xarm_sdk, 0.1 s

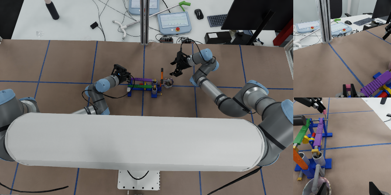R 679 -210 111, 7 66 -75, 99 -10 0, 87. L 609 98 149, 63 -43 -65, -53 -85 5, 13. Camera -153 -25 1505, 40 -1 -92, 2 -100 1
right.set_servo_cartesian([679.2, -209.7, 111.0, -179.8, -41.8, 83.9])
right.set_gripper_position(843)
left.set_servo_cartesian([609.4, 97.9, 148.6, 175.1, -49.6, -28.3])
left.set_gripper_position(124)

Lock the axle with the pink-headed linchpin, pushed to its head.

right.set_servo_cartesian([679.2, -209.8, 111.0, -180.0, -41.8, 84.0])
right.set_gripper_position(848)
left.set_servo_cartesian([609.5, 98.9, 151.8, 175.2, -49.5, -28.3])
left.set_gripper_position(3)
